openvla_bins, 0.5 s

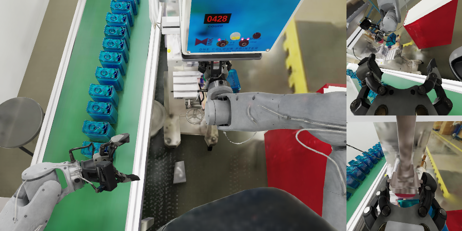R 138 -224 821, -6 -88 47, 100 -5 2, 80. L -109 119 675, 91 -25 33, 18 96 23, 120. Camera 920, 0 -37 -93

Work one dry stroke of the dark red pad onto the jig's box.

125 63 154 128 128 128 127 128 128 128 128 128 128 255
